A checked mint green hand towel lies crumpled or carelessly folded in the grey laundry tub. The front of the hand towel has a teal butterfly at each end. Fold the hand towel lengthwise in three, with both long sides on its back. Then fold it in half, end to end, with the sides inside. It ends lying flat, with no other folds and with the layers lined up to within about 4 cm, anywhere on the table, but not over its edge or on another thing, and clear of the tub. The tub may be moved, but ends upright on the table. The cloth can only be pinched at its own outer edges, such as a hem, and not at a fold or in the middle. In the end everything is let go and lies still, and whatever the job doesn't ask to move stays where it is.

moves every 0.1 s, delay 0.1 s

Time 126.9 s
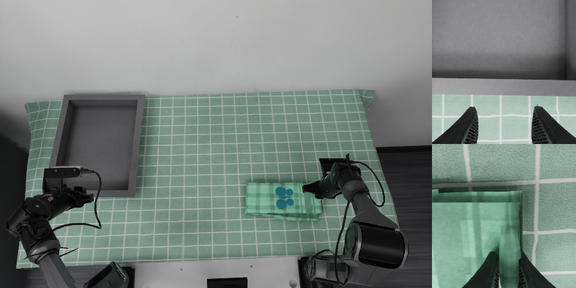C568 R582755310500600499600500501012 L400716304499589545600500502035

hold
hold
R497491498500501497490
R494482497500501493490
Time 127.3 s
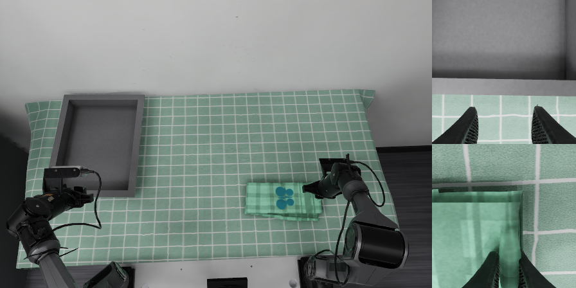C568 R582755310500600499600500500012 L400716304499589545600500502035

R492475496500501491490
R493472495500500490490
R494472494501501489490
R495473493501501489490
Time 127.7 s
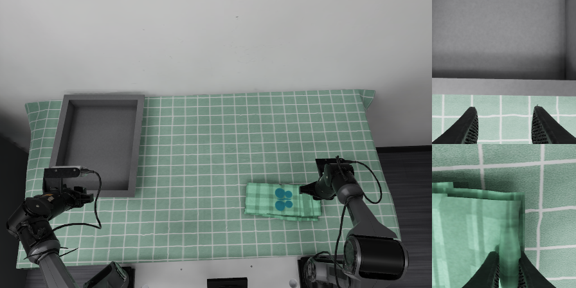C568 R579748307509600497600491500012 L400716304499589545600500502035

R495475491501502490490
R495476490501502490490
R497483494502501493490
R500488499503501496490
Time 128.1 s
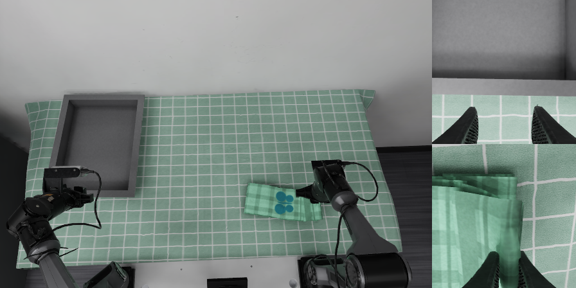C568 R577742303519598496598481499012 L400716304499589545600500502035

R501493503503500498490
R501494503502500498490
R501495503
R502495503
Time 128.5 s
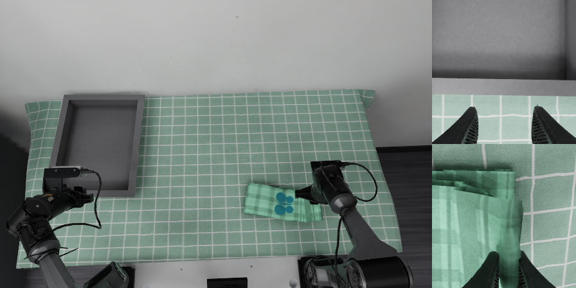C568 R577742302520598496598480499012 L400716304499589545600500502035

R501495504
R500496503
R500498502
hold
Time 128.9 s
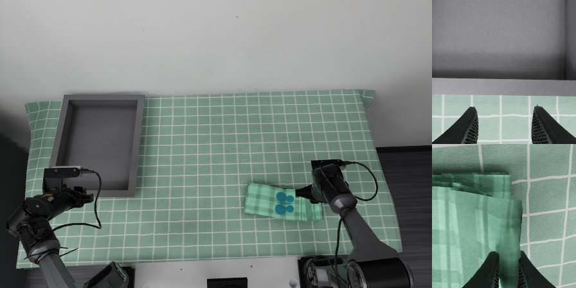C568 R578740303521598498598479499012 L400716304499589545600500502035

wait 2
R503510500501502504490
R506519500501503507490
R505519499501502507490
R502521500500501508490
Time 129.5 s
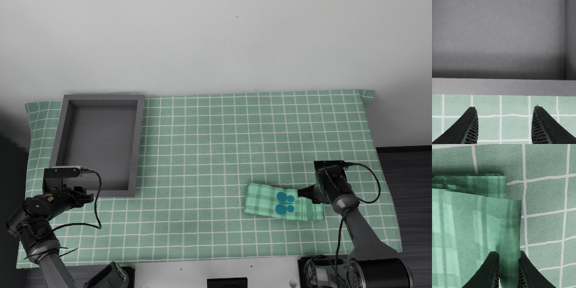C568 R579743303517598498598483496012 L400716304499589545600500502035

R501521500500501508490
R502521500500501508490
R500517500500500506490
R499515500500500505490
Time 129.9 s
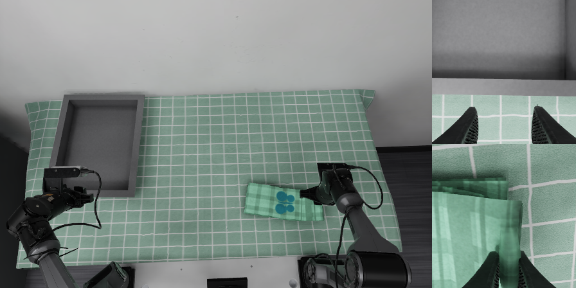C568 R581748303511599498599489495012 L400716304499589545600500502035

R499514499500500505490
R499514499500501505490
R499514499500501505490
R499514499500500505490
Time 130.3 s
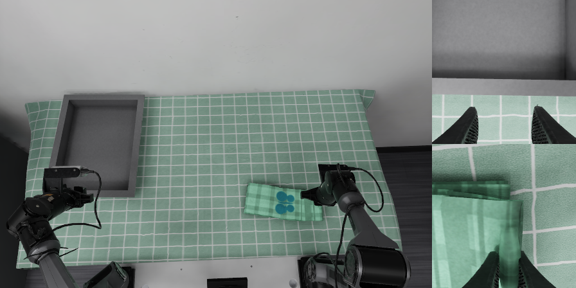C568 R581751303507600498600492495012 L400716304499589545600500502035

R499513499500500504490
R499510499500500503529
R498507499500501502529
R498506499500501502522
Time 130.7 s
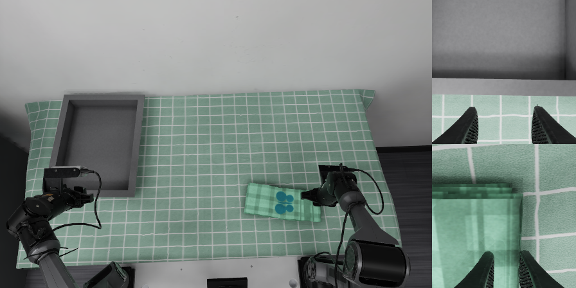C568 R581753303505600498600495496036 L400716304499589545600500502035

R498506499
R498506499
R499504499
R499502499
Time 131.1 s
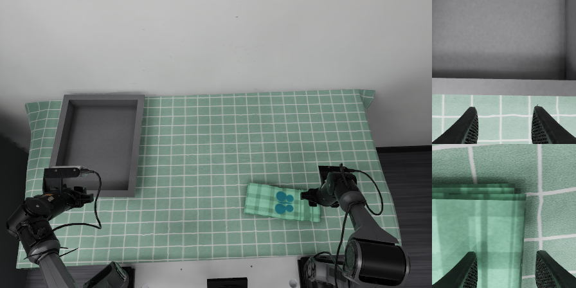C568 R581754303504600498600496495040 L400716304499589545600500502035

R500501500
hold
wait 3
R500483500502500500500
R500467500503500500500
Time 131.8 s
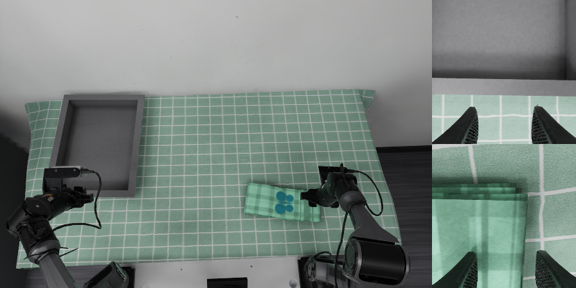C568 R581754303504600499600496495040 L400716304499589545600500502035

R495452501507499499500
R491445501509499498500
R482443500512499497500
R475441500515499497500
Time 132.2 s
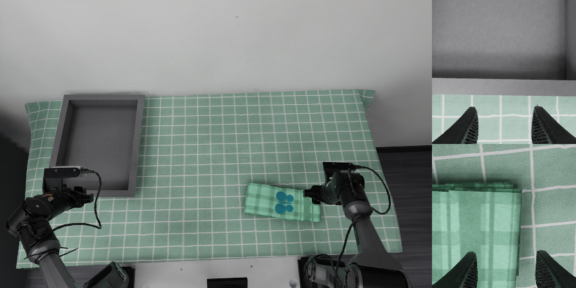C568 R578738304505599509600496496040 L400716304499589545600500502035

R471440500517499497500
R472439500518499496500
R483459500512500496500
R494478499506502497500
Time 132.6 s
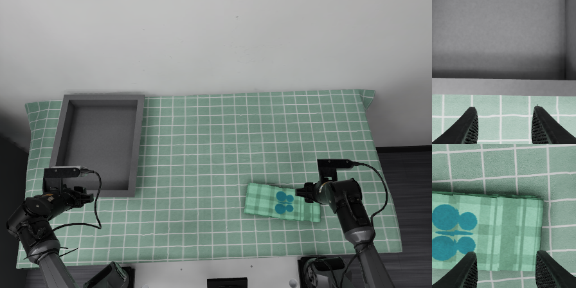C568 R568720305506596527600495497040 L400716304499589545600500502035

R501491498502502498500
R502494498
R502494499
R502494499
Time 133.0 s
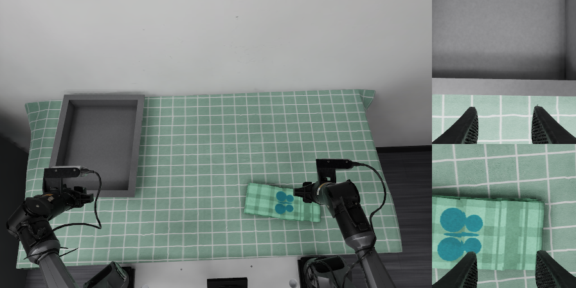C568 R568719304507596528600494496040 L400716304499589545600500502035

R502495500
R501497500
hold
hold
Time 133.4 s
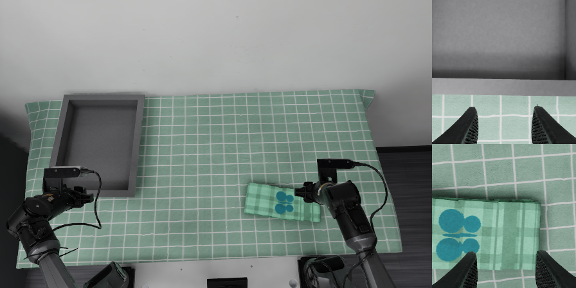C568 R568718304508595529600493496040 L400716304499589545600500502035

hold
hold
hold
hold
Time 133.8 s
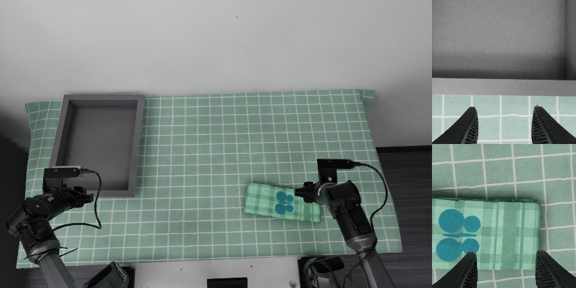C568 R569718304508595529600493495040 L400716304499589545600500502035

hold
hold
hold
hold
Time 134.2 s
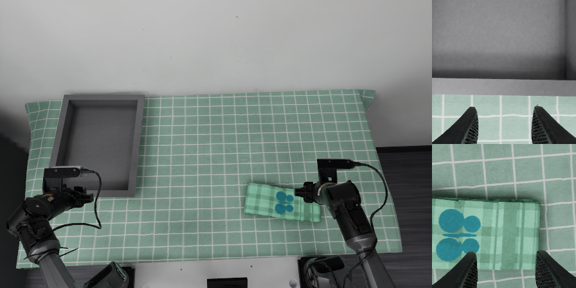C568 R569718304508595529600493496040 L400716304499589545600500502035

hold
hold
hold
hold
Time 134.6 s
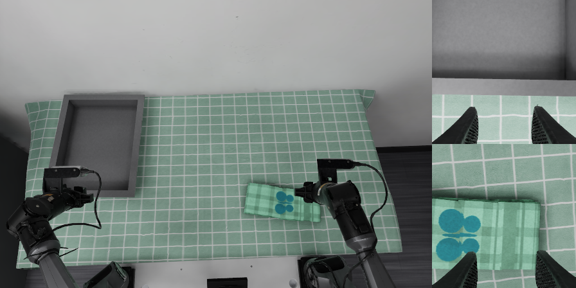C568 R569718304508595529600493496040 L400716304499589545600500502035

done
